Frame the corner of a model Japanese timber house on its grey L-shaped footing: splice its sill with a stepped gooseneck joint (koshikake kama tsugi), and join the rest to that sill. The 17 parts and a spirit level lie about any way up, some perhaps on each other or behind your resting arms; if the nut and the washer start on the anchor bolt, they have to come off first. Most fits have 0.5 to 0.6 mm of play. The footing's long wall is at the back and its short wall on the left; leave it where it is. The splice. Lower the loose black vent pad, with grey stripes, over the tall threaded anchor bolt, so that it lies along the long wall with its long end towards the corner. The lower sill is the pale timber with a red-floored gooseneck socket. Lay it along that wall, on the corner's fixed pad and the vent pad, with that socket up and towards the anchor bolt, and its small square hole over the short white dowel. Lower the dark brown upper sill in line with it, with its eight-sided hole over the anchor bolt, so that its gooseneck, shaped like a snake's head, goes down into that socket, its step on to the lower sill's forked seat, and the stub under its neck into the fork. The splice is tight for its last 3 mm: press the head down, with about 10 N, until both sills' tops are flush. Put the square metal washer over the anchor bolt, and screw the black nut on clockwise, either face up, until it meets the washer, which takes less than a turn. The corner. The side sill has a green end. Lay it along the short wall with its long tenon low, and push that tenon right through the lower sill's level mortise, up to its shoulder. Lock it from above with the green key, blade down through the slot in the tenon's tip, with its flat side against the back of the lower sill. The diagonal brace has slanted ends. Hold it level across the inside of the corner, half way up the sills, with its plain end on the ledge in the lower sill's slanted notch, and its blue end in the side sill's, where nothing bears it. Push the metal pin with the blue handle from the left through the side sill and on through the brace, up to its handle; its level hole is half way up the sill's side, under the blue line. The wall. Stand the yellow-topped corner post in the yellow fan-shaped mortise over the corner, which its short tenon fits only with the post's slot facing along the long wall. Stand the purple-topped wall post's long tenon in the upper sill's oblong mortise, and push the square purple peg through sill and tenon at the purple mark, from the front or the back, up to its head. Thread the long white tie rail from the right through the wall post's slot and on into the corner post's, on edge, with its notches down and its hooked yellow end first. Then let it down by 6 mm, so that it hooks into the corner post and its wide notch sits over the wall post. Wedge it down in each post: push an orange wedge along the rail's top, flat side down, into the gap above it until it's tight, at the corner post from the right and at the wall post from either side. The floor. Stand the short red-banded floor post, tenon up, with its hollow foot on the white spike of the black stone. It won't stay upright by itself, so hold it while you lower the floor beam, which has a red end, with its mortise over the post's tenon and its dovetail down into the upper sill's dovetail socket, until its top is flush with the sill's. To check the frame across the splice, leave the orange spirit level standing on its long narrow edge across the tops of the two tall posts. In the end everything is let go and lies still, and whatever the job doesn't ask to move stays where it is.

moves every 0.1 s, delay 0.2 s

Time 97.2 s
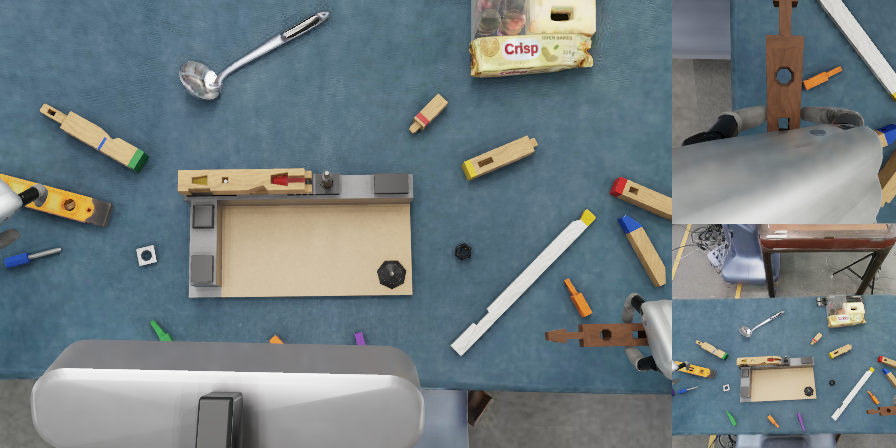C581 R606756256476597497498502600032e609648205 L399729291529596500564481575042e379641225

R487462546500506503490
R484464545500506503490
R483471538500505501490
R484477533500504500490
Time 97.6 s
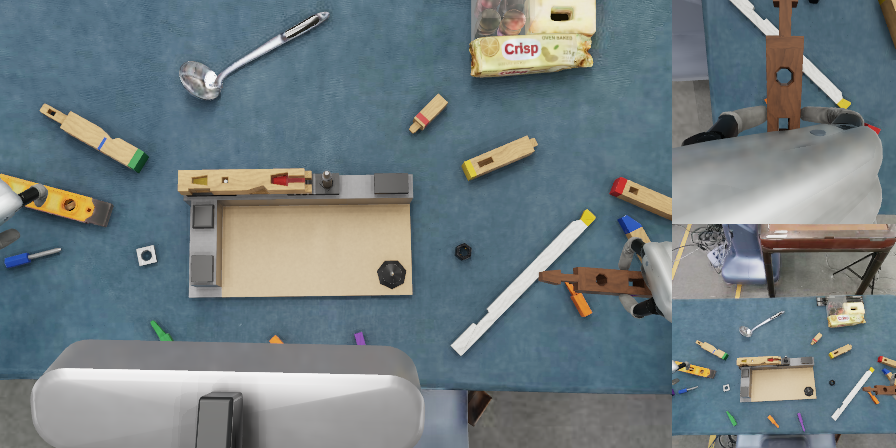C581 R598740275469595497507505600032e603633213 L399729291529596500564481575042e379641225

R483482529500504501490
R490486521
R489487521501503500490
R488485524500504499490
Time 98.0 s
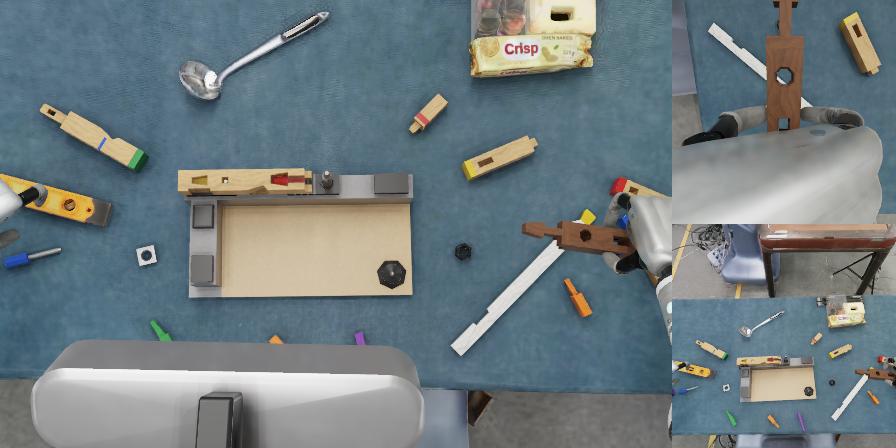C581 R591734286468595499510505599032e598627219 L399729291529596499564481575042e379641225

R482481530500504500490
R491487520500503499490
R490488520501503499490
R488487523500505499490
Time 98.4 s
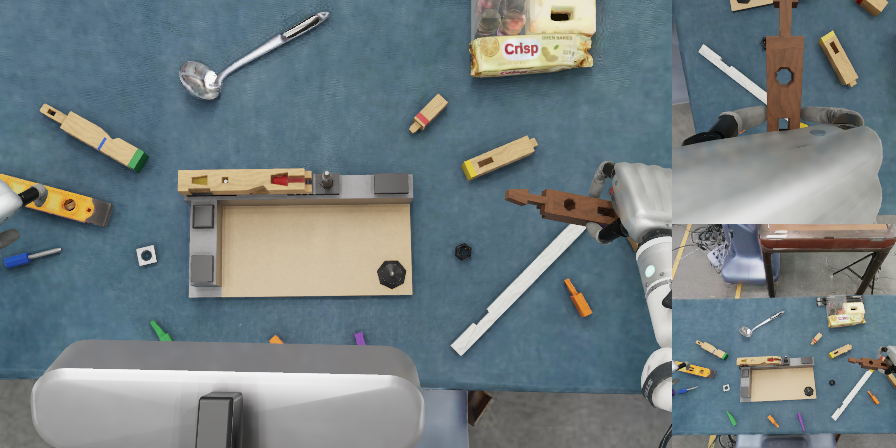C581 R585730295469595499514506599032e594624224 L399729291529596499564481575042e379641225

R480484530501504500490
R487490519
R485495517500502500490
R481498520499503498490
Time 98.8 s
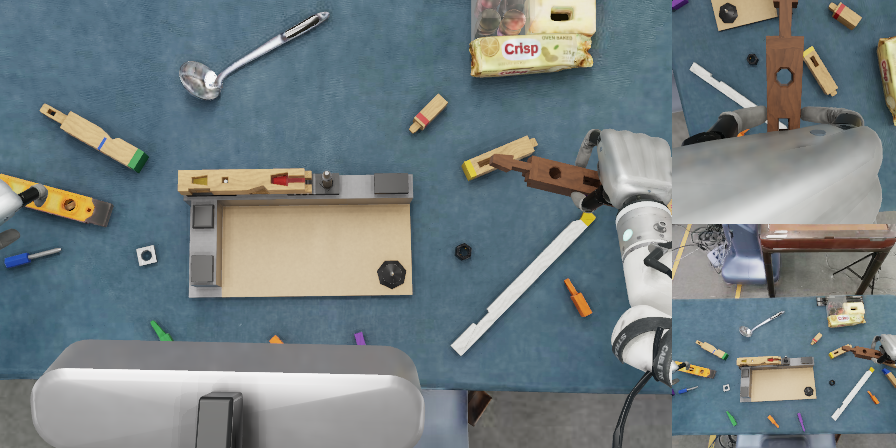C581 R579725304469595501518505598032e587621231 L399729291529596499564481575042e379641225

R472495526
R484496517
R484498516501502499490
R480500520500503497490
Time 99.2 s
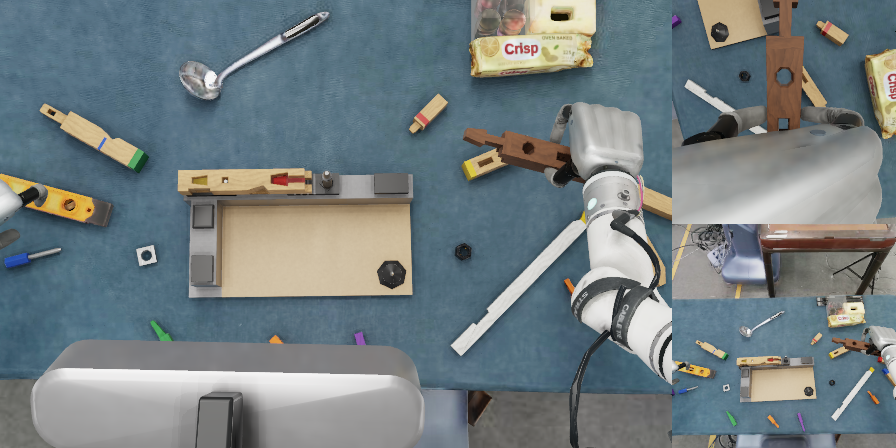C581 R571724311470596500520506598032e579620238 L399729291529596499564481575042e379641225

R470499525
R482499516
R483499514501501498490
R478499517500502497490
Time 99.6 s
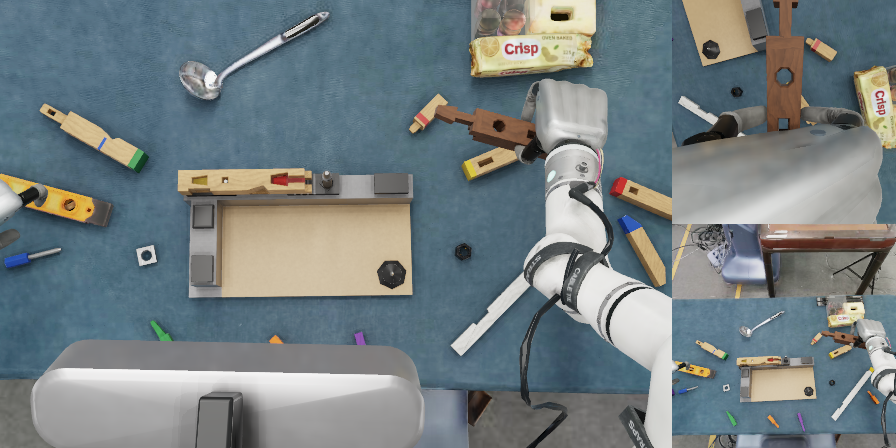C581 R560724319472596501522506597032e569621245 L399729291529596499564481575042e379641225

R468499521
R481499513
R481500505500499499490
R474501503
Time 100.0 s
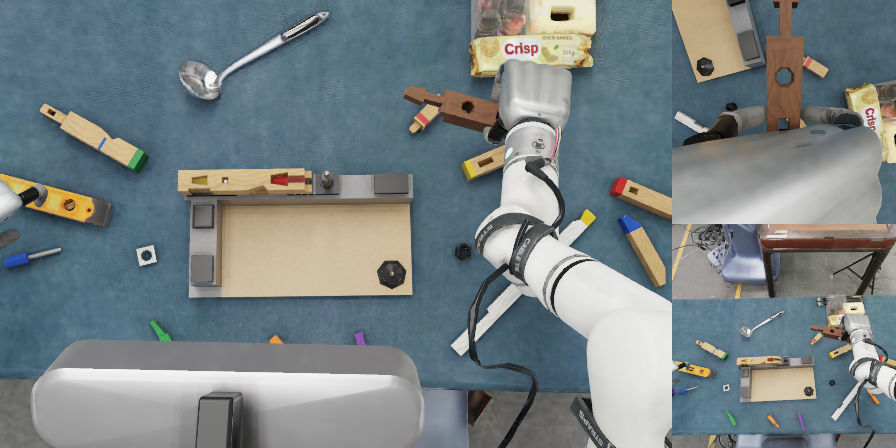C581 R551724324474597501523506597032e560622249 L399729291529596499564481575042e379641225

R463501504499498500490
R478500503
R478500501500499500490
R472502500500499499490
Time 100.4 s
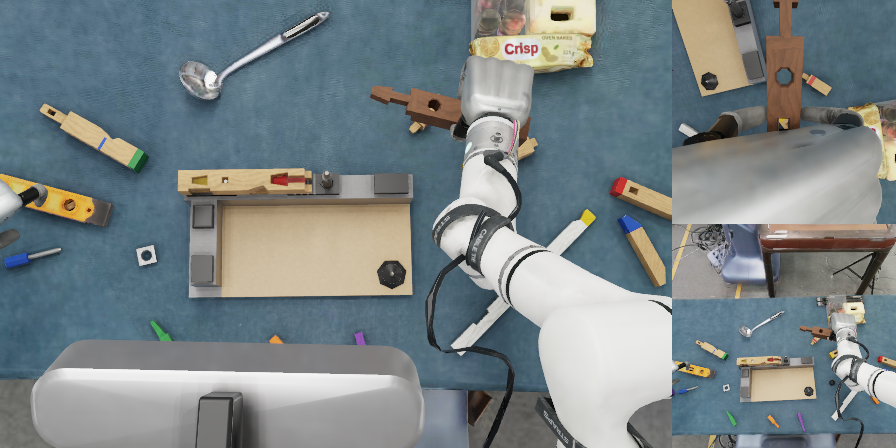C581 R539725325475597498520507598032e551623251 L399729291529596499564481575042e379641225

R462502500499497500490
R477500501
R480505495501497499490
R477511489502495498490
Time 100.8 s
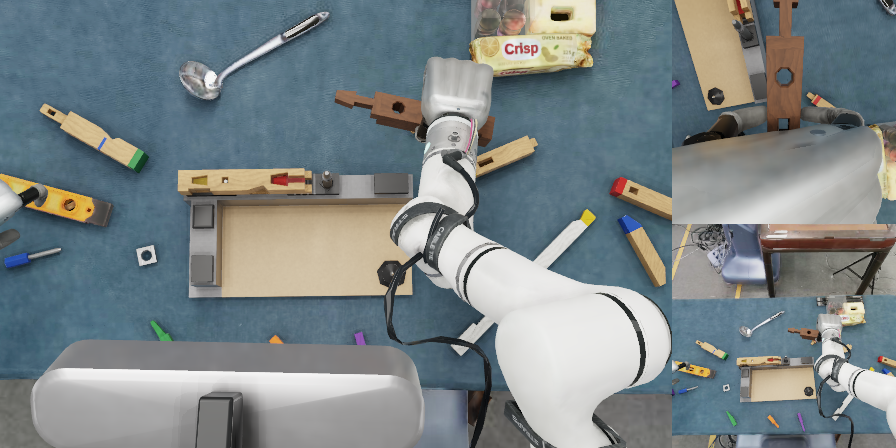C581 R528726325475597496517508598032e545625252 L399729291529596499564481575042e379641225

R469515485502493498490
R474516485502493497490
R478516485502494497490
R483514486502495497490
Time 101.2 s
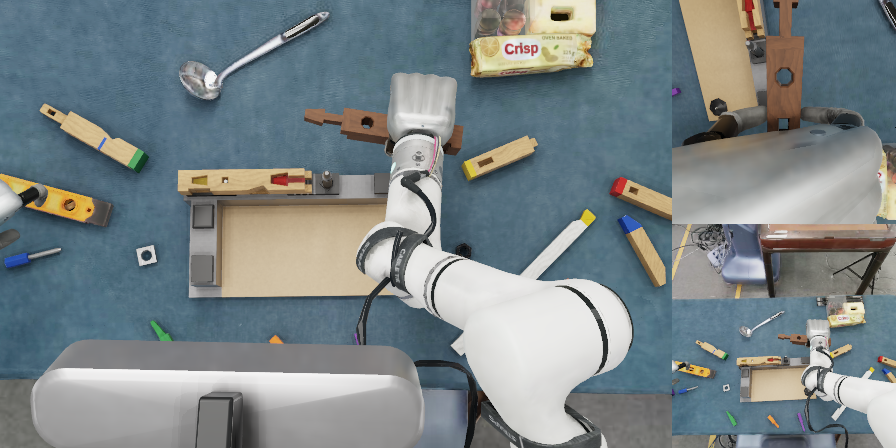C581 R519730321477597497511505599032e540628254 L399729291529596499564481575042e379641225

R486510489502495498490
R490507492502496498490
R492506494502497498490
R493505495
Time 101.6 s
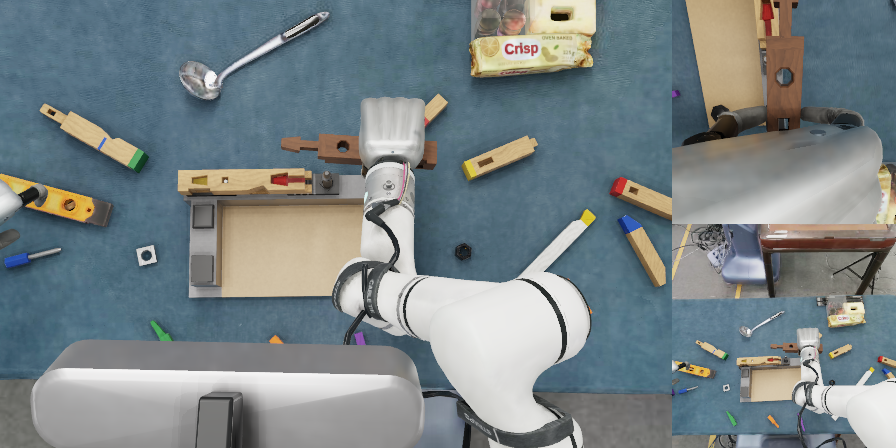C581 R512736315480598498503503600032e535632255 L399729291529596499564481575042e379641225

R494504496501499499490
R496502497501499499490
R496502497501498499490
R496502497
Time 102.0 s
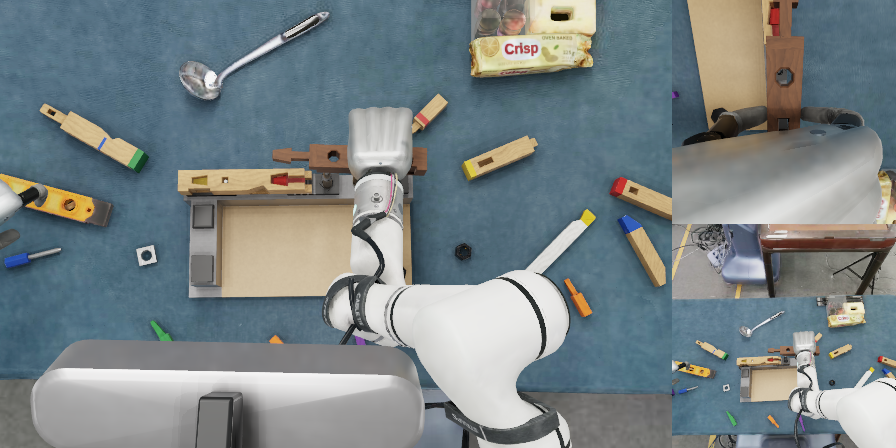C581 R509738313482598499501502600032e532635255 L399729291529596499564481575042e379641225

R497502498
R498501499
R499500499501500500490
R499499500
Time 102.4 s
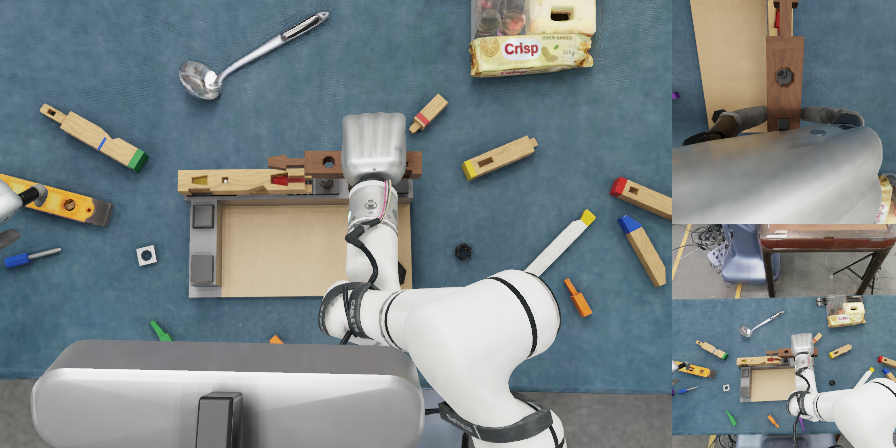C581 R507739311482598498499502600032e531636255 L399729291529596499564481575042e379641225

R500499501
hold
R501499501
R501499501
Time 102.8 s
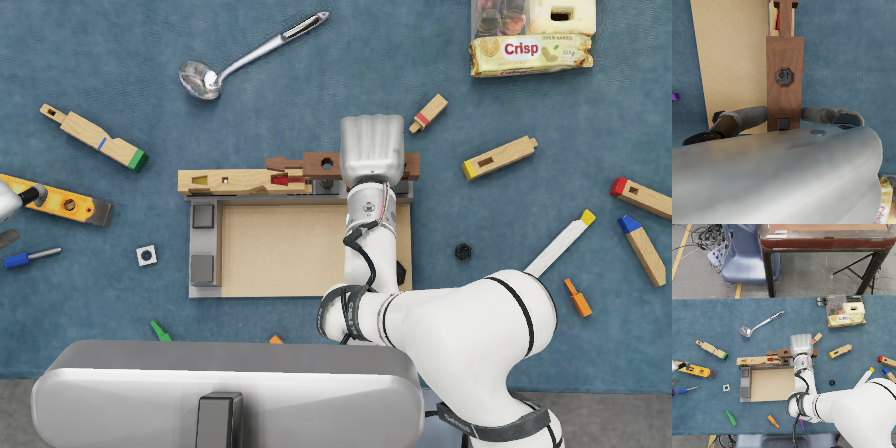C581 R507739311482598499499501600032e531636256 L399729291529596499564481575042e379641225

hold
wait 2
R500502498500499500490
R499504496
R499506495500498500490
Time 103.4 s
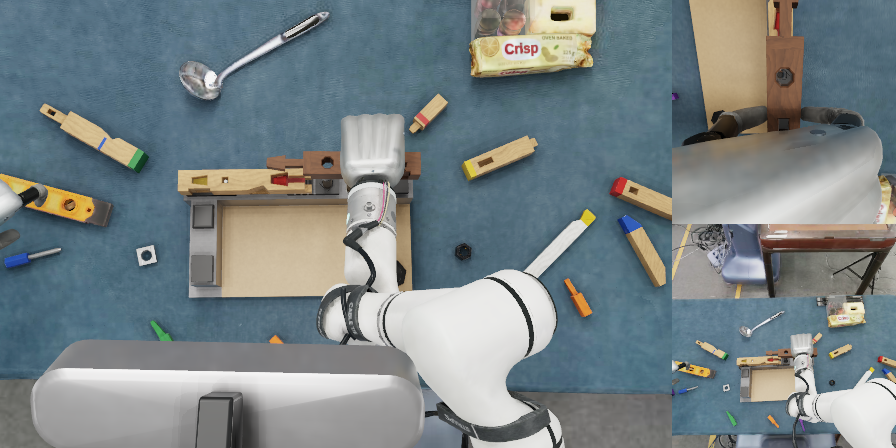C581 R507739311482598499499500600032e531636256 L399729291529596499564481575042e379641225

R500504497
R501504498
R502504500
R502506500
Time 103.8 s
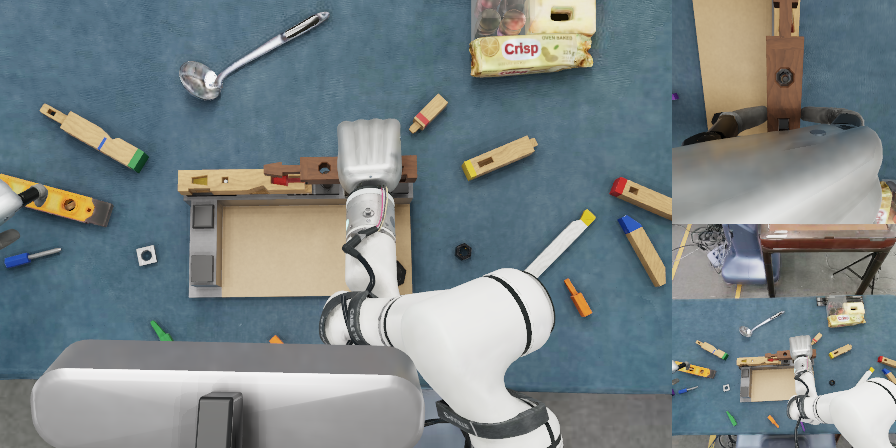C581 R506741310482598499497500600032e531638256 L399729291529596499564481575043e379641225

R502507501
R501507501
R501506501
R501506500
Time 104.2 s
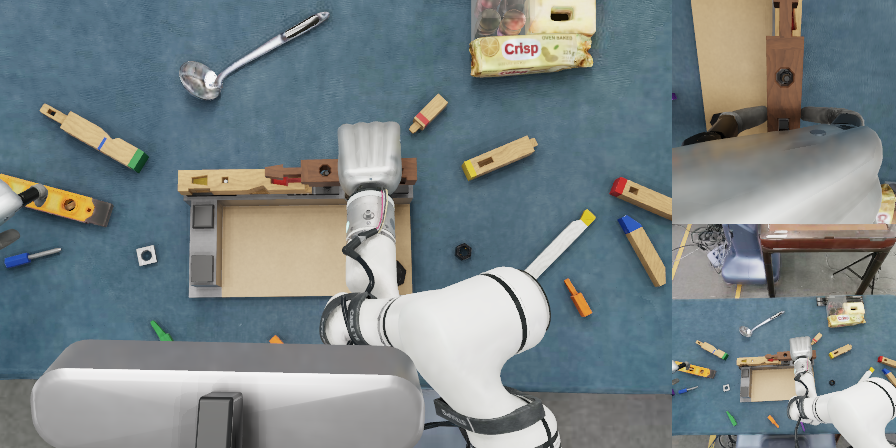C581 R506743310482598499497500600032e530640257 L399729291529596499564481575043e379641225

R501505500
R501504500
R501503500
R501503500
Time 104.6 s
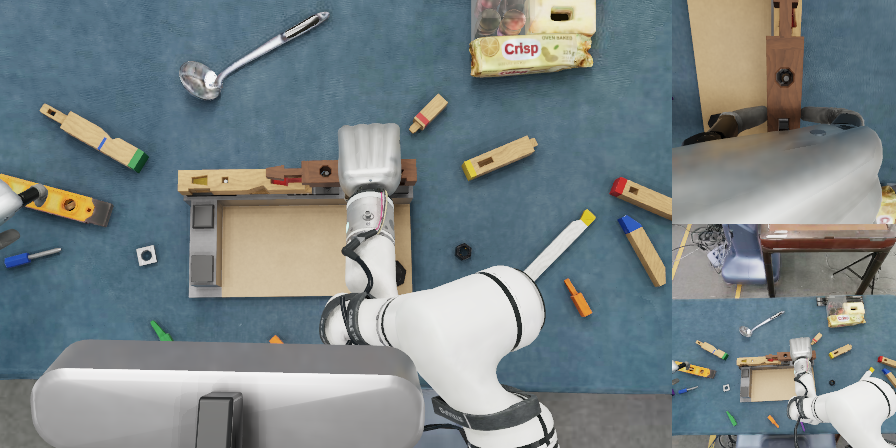C581 R506745310482598499497500600032e530642257 L399729291529596499564481575043e379641225

R501503500
R501503501
R501503501
R500503500
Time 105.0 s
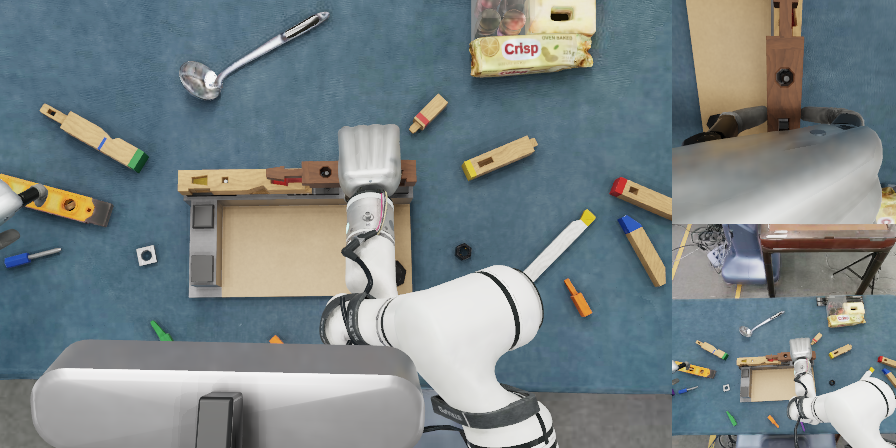C581 R506746310482598499497500600032e530642257 L399729291529596499564481575043e379641225

R500503499
R500503499
R500504499
R500504499
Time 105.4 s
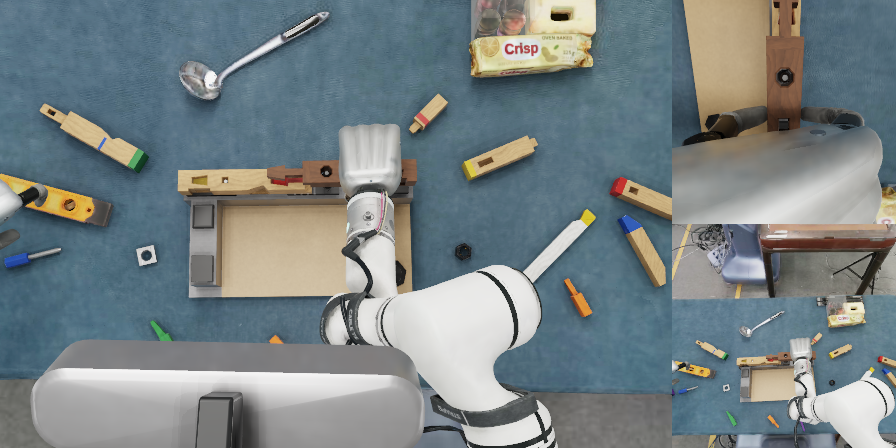C581 R507747310482598500497500600032e530643257 L399729291529596499564481575043e379641225

R500506499
R500506500
R500507500
R500508500
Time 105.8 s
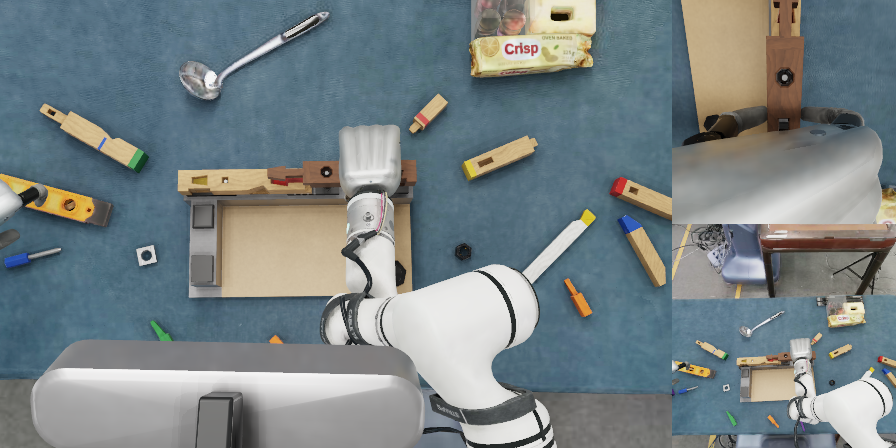C581 R507748310482598500497500600032e530645258 L399729291529596499564481575043e379641225

R500507500
R500507500
R500507500
R500506500
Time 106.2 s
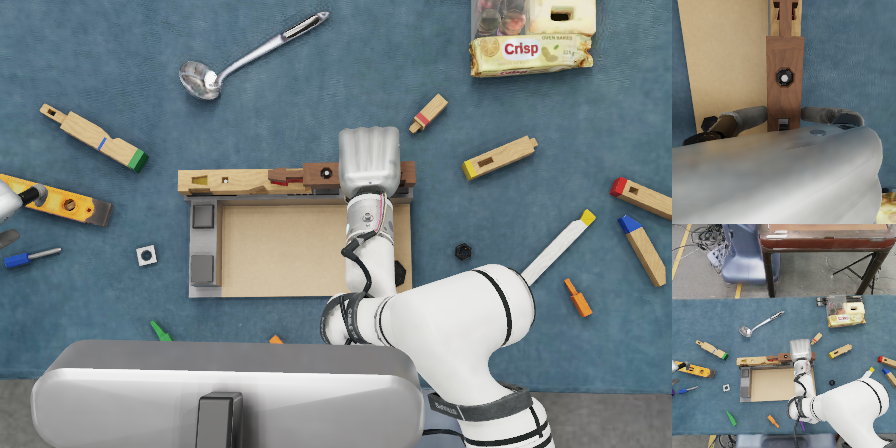C581 R507750310482598499497500600032e529647258 L399729291529596499564481575043e379641225

R500507500
R500508500
R500506500
R500505500
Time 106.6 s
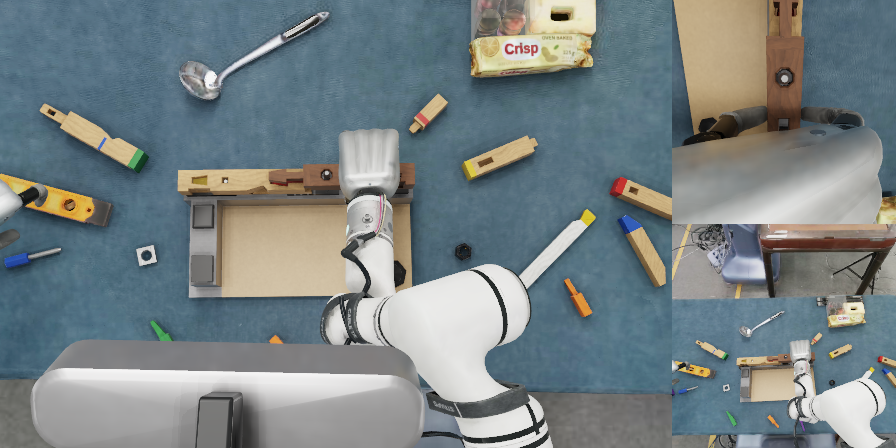C581 R507753310482598499497500600032e529650258 L399729291529596499564481575043e379641225

R500506500
R500507500
R500506500
R500506500
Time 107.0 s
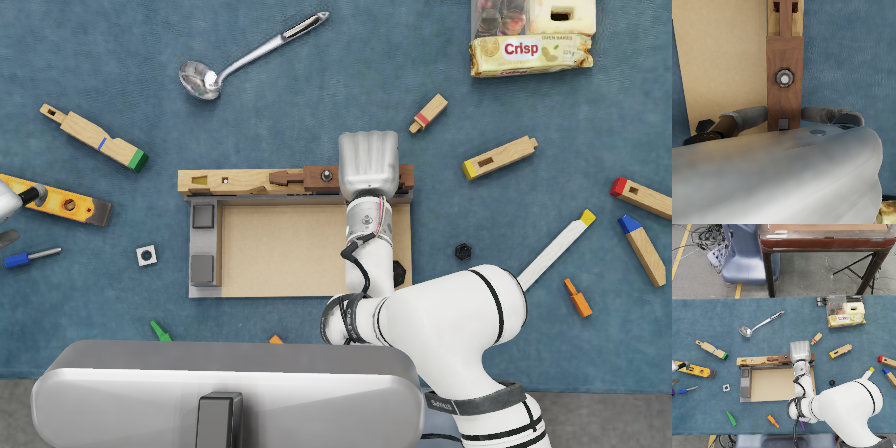C581 R507755310482598499497500600032e529652258 L399729291529596499564481575043e379641225

R500508500
R500506500
R500505500
R500505500
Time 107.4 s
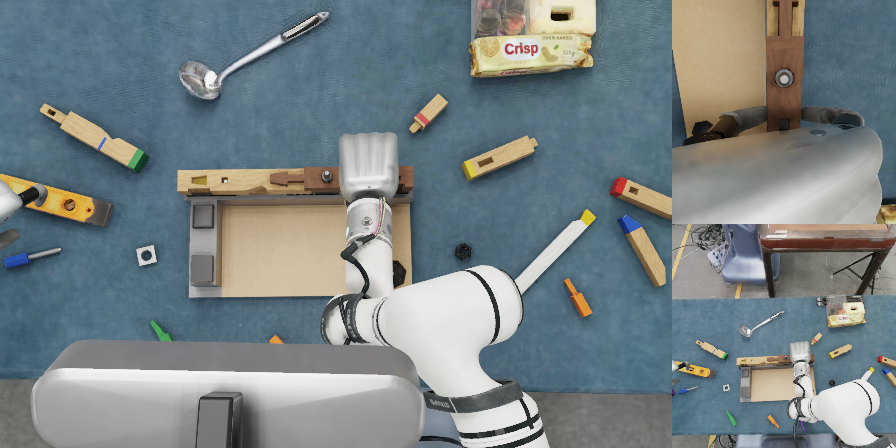C581 R507758310482598499497500600032e529654258 L399729291529596499564481575043e379641225

R500505500
R500504500
R500502500
R500500500
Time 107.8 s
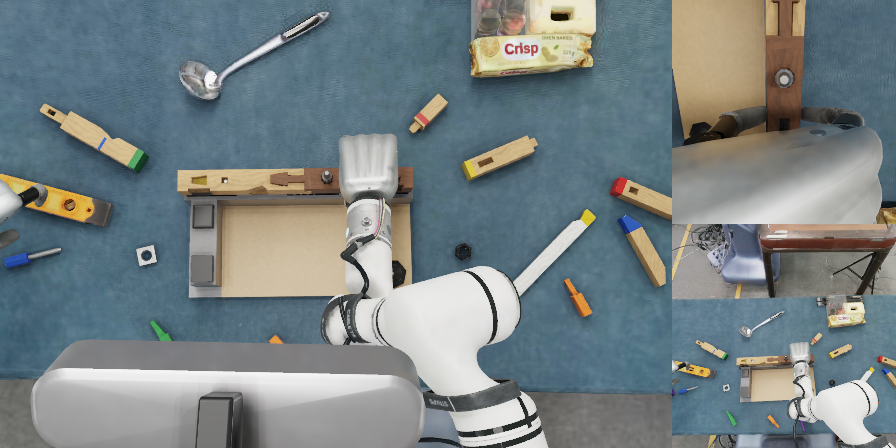C581 R507759310482598499497500600032e529655258 L399729291529596499564481575043e379641225

hold
R500499499
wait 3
R501499500500500500514
R501499500500500500505
hold
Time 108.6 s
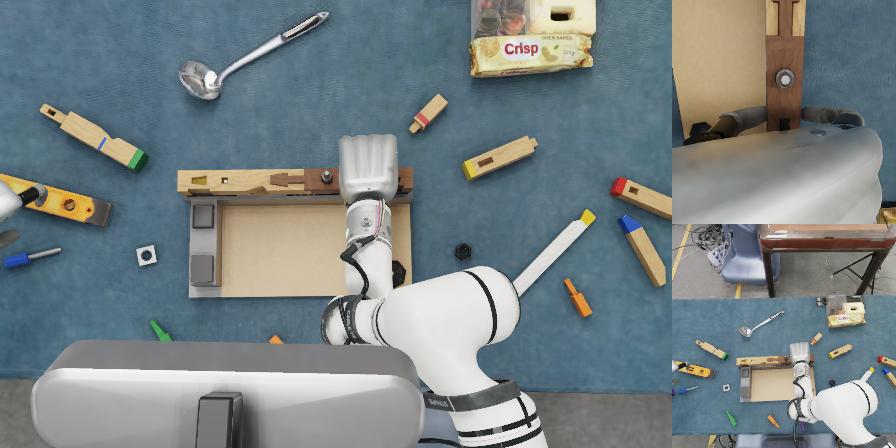C581 R507759310482598499497500600032e529655258 L399729291529596499564481575043e379641225

hold
hold
hold
R500499500500500500514
R500498500500500500514
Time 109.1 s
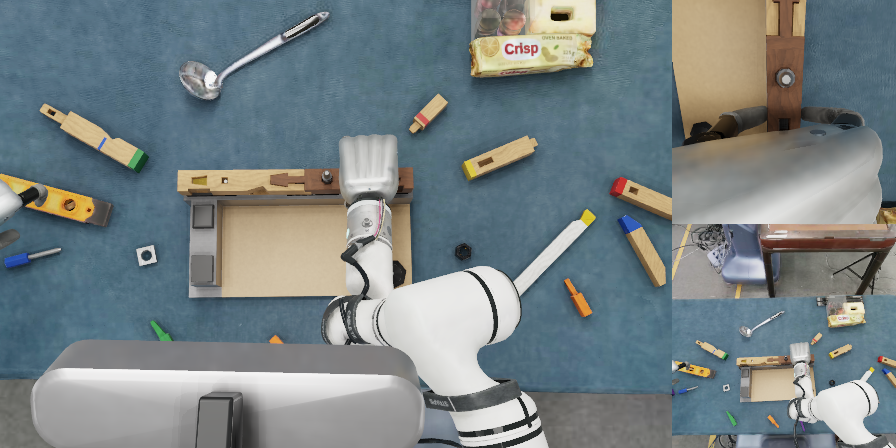C581 R507759310482598499497500600033e529655258 L399729291529596499564481575043e379641225

R500498501500500500509
R500498501501500500505
hold
hold
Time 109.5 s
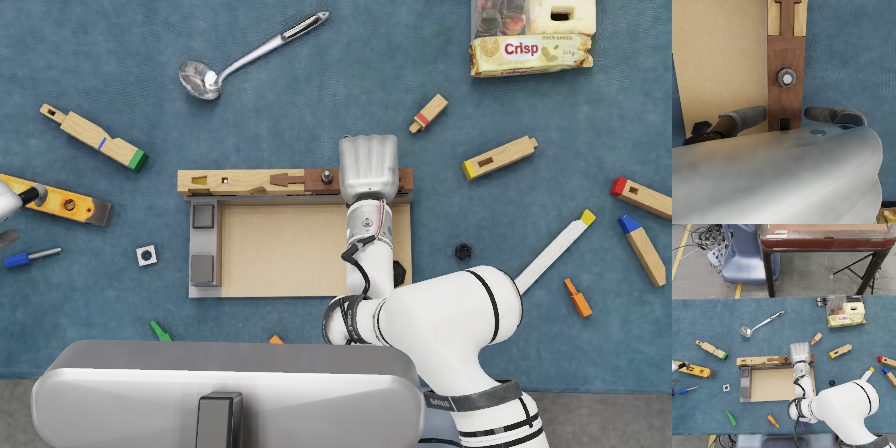C581 R507759310482598499497500600040e529655259 L399729291529596499564481575043e379641225

hold
hold
R500497500 L510503502500502501460
R500494500 L520506504501503502460
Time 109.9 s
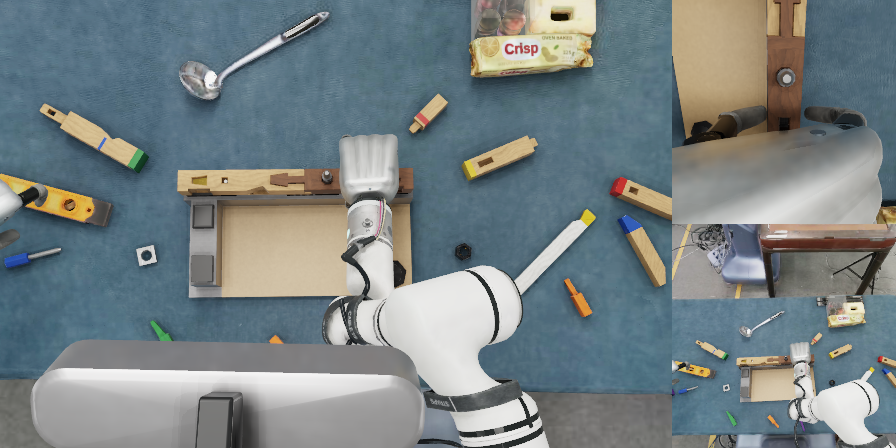C581 R507758310482598500497500600040e529654259 L399729291529596499564481575043e379641225

R502486501 L531508507501504502481
R503479502 L534509508500504502500
R503477501 L535509508500505503500
R512479498501497501500 L535510508501505503500
